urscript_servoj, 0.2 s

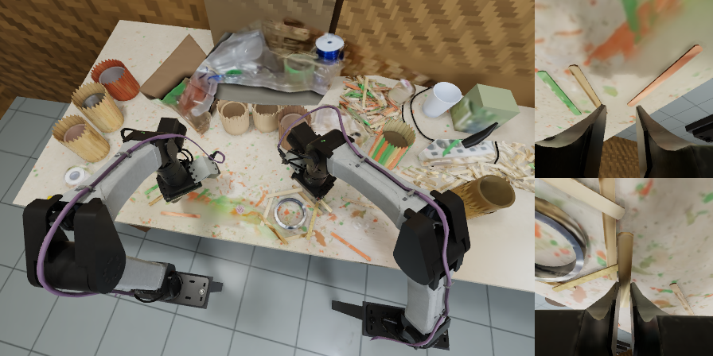R joints 42 125 102 -66 1 -10, 298 -57 46, 3 0 -100, 78 -63 2, 10. L joints 3 91 59 -59 0 59, 240 354 54, -2 0 -100, -82 -57 2, 29. Camera 38 53 747, 39 6 -92, 15 -99 0
servoj([0.7269, 2.1848, 1.7851, -1.1516, 0.0122, -0.1683]) # right
rq_move(226) # right
servoj([0.0529, 1.5930, 1.0318, -1.0282, 0.0005, 1.0263]) # left
rq_move(169) # left

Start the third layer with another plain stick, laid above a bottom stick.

servoj([0.7505, 2.2346, 1.8971, -1.2398, 0.0020, -0.1283]) # right
rq_move(255) # right
servoj([0.1795, 1.6354, 1.0732, -1.0128, 0.0032, 1.0088]) # left
rq_move(168) # left
